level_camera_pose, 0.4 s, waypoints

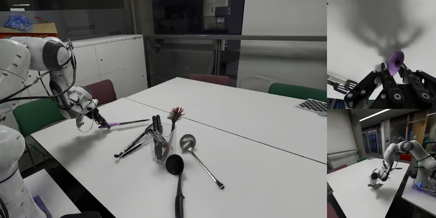R -388 606 1093, 51 83 22, -43 3 90, 27. Camera 639, -3 42 91, 100 6 0
R403651523551583522457503590027

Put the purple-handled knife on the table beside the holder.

R401655524550583523455502589000
